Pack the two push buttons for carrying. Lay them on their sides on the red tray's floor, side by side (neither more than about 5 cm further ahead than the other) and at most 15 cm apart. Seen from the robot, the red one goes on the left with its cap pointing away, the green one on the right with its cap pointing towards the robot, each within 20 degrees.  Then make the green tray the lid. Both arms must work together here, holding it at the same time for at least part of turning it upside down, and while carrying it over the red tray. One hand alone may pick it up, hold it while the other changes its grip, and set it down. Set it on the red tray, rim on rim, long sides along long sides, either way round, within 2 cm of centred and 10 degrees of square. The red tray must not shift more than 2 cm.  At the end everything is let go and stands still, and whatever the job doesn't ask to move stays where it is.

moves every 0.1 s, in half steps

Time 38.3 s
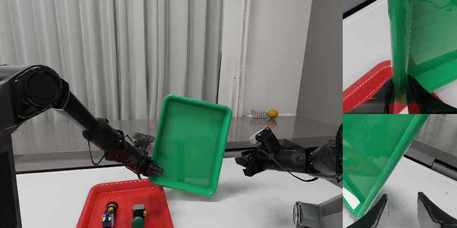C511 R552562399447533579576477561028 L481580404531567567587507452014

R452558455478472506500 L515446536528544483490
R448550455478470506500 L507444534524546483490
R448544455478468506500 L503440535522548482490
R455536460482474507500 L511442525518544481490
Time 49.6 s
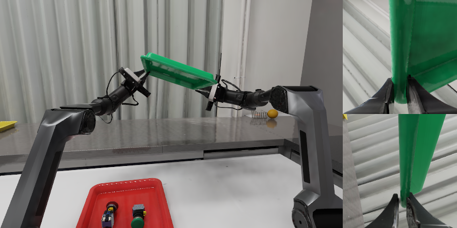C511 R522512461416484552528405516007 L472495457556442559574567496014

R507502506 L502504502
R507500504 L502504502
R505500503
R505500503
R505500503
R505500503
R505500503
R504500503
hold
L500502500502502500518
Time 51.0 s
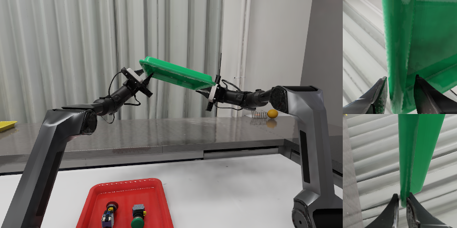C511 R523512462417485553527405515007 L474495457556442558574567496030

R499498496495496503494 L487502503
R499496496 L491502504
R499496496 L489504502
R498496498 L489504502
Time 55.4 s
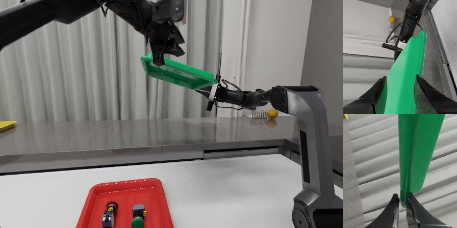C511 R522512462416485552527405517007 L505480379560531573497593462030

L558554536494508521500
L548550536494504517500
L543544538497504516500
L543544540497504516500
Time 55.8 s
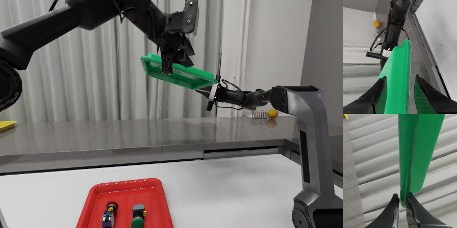C511 R522512462416485552527405517007 L512488381562542566486589457030

L539544537497504514500
L532538535498502512500
L526532534500502510500
L521528535500500508500
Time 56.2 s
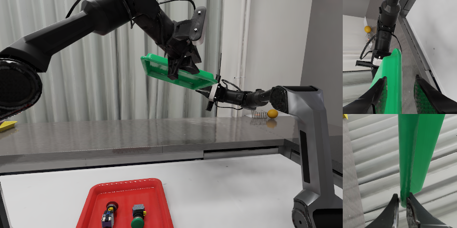C511 R522512462416485552527405517007 L516492382563547562480587454030

L519526535500500508500
L517526536500498508500
L517528534500498508500
L515526534501498506500
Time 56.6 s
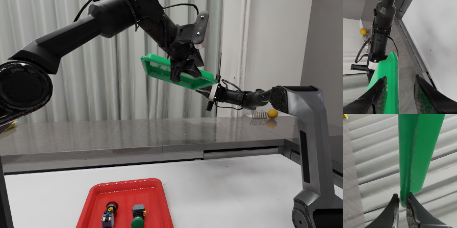C511 R522512462416485552527405517007 L518494383563550559477585453030

L512520531503496507500
L508516528503496505500
L506512528505496505500
L506512528505496505500
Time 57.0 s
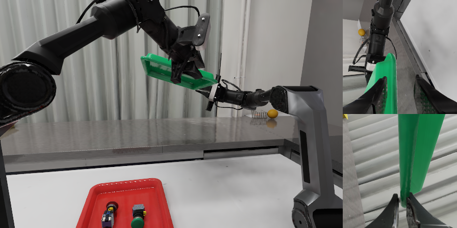C511 R522512462416485552527405517007 L518495383563551559476585452030

L506512528505496505500
L505510524504496503500
L503504517
L500496510
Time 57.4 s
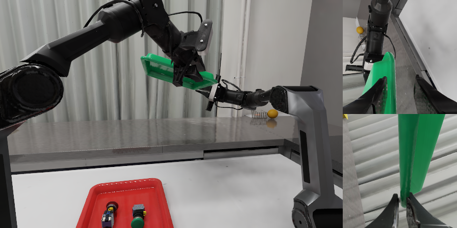C511 R522512462416485552527405517007 L519497386561552560475585453030

L499496504
L500496502
hold
hold
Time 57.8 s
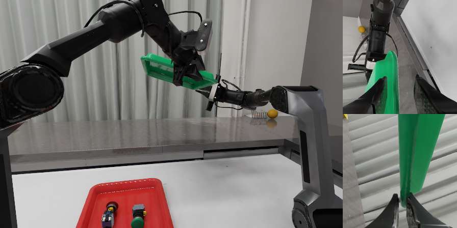C511 R522512462416485552527405517007 L519496387561551561476585453030

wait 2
L504502503500500500495
L509504508500498500495
L517508518500498498500
L519510524
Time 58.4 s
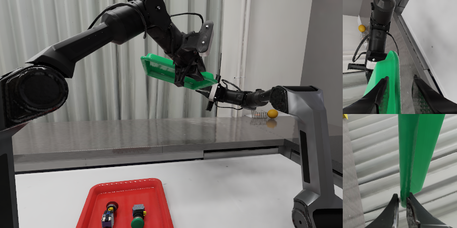C511 R522512462416485552527405517007 L521497389561551561476585453026

L518508520
L512506519
L507504516
L505500515
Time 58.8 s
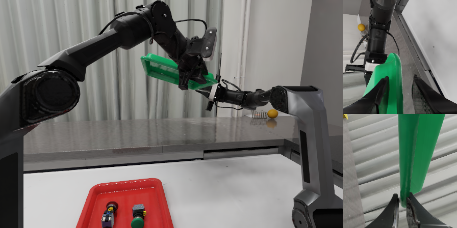C511 R522512462416485552527405517007 L523499392560551562476585453026

L505500513501502496500
L506498511
L503502513
R496498497 L503504515
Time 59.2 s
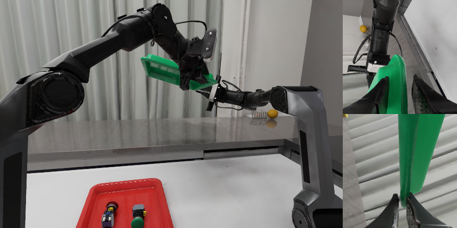C511 R523512463416485553527405517007 L524499394562549561477586454026

R497496495 L501504513
R495496493 L500504510
R495494493 L496504507
R495494493 L497504505
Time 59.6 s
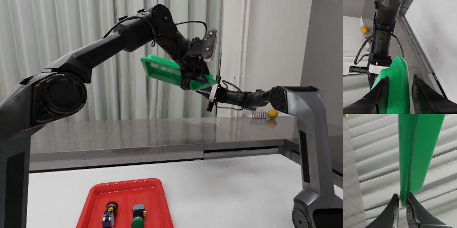C511 R523513463417485553527405517007 L524499395562549561477586454026

R497494493 L497506505
R497494493 L497504505
R497496495 L497504505
R499496496 L497504505
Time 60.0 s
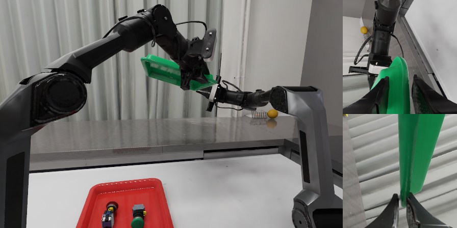C511 R523513463417485553527405517007 L524499395563549561478586454026

R499496496 L497504505
R499496496 L497504505
R497496495 L497504504
R497496495 L497504504
R499496496 L497502504
R499498496 L497502504
R499496496 L497502504
R499498496 L498502502
R499498496
R498498498 L497502504500498500474
R498498498 L498502502500498500474
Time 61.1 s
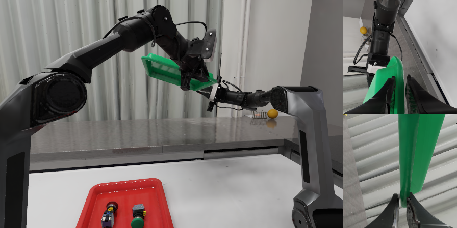C511 R524513463417485554528406518007 L524500395563549560477586454011

R495496495 L499500504500498500487
R491496492 L499500504500498500491
R491498492 L497500504500498500491
R491498492 L498500502500498500491
R491498492
R491496492
R493496493
R491496492
R491496492
R493496493
R491496492
R491496492
R485504485 L493506494
R478512479503496496494 L488512487498496498491
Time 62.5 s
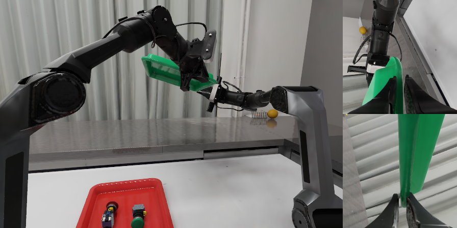C511 R524513463417486554528406518007 L524500394562550560477585453009

R463526462503494495494 L478526469499494494491
R451534449504492493494 L469536453500494492491
R451532449504492493494 L471534453500494492491
R452536447504492493494 L469536451498494491491
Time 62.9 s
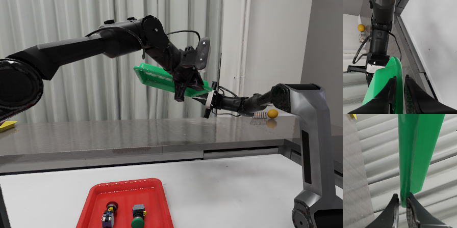C511 R517520456415489552524405520007 L519507388562548562481586452009

R450540445504492493494 L467540444498494491491
R445546440504492491494 L464546439498492491491
R458534455504492493494 L475532454497494493491
R460538457502492492494 L474534456495494493491
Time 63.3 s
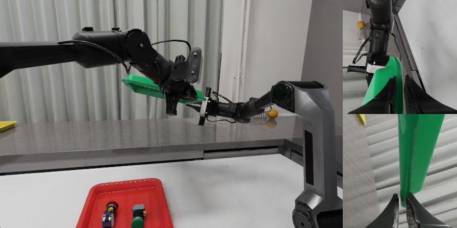C511 R511526449414492550521404520007 L514512380562546564485586452009

R457544452502492492494 L471540453495494493491
R448556444500492490494 L465550444494494491491
R460546457500492492494 L474538456495494493491
R460546457500492492494 L474540458495494493491
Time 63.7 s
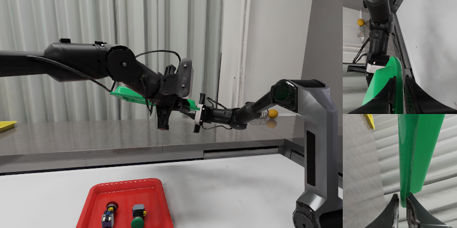C511 R504533440412495547516403520007 L508519372562543566490587452009

R457550452500492492494 L473546454493494493491
R450560445500492492494 L464554446493494493491
R460550457497492493494 L474542460493494494491
R460550457497492493494 L474542460493494494491
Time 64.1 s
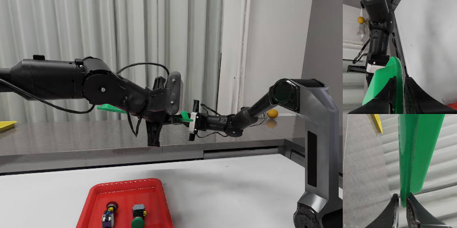C511 R497539433411498545512403521007 L503526365562541567494587452009

R457554452498490491494 L470546455491494494491
R450562445498490491494 L466554448491492494491
R463548460497490493494 L477540463491494496491
R467544464497492493494 L479536471493492496491
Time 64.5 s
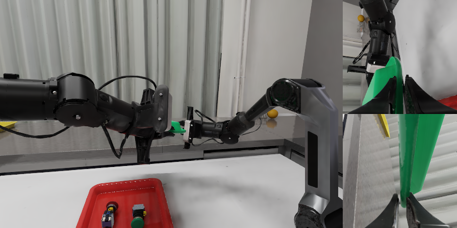C511 R491545426410501543509403521007 L498531358562539568498587451009

R468544467497492493494 L481534472492494498491
R467546464497490493494 L477538471492492498491
R468544467497490495494 L481534476492492498491
R471540472497490495494 L484532480492492498491
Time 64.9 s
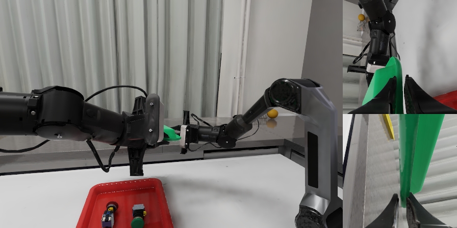C511 R488549422409504542506402521007 L495535354562537569501587451009

R476536477497490495494 L487528485492492500491
R478532479497490495494 L488524489492492500491
R480530479498492498494 L490522490494492501491
R480530479498492498494 L490522490494492501491
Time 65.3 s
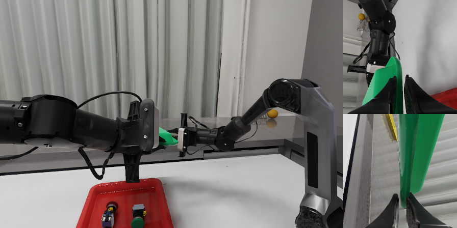C511 R486551420409505542504403522007 L493537352563537569503587451009

R480532479498490498494 L489522492494492501491
R479530481498490498494 L489520494494492501491
R483526484498492498494 L493516496494492501491
R486522487498492498494 L494514499495492503491
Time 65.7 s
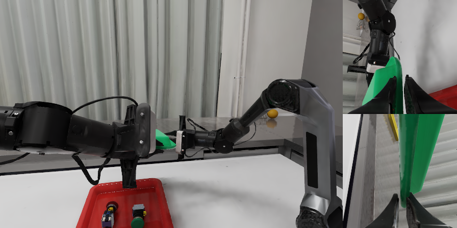C511 R485553418409506541504403522007 L492538350563537569504587450009

R488520489498492498494 L498512502495492503491
R488518491498492498494 L498510502495492503491
R489518492498492498494 L497510504495492503491
R489518492498492498494 L497510504495492503491
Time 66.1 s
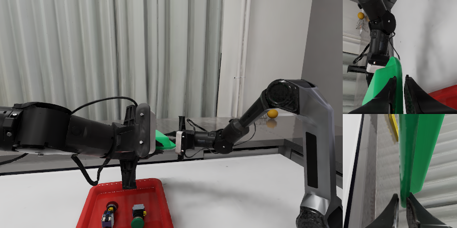C511 R484554418409507541503403523007 L492538350562537569504586450009

R491516494500492500494 L497510504495494503491
R495510495502494500494 L497506505498494502491
R497502495504494501494 L497502505
R499496496 L497500505
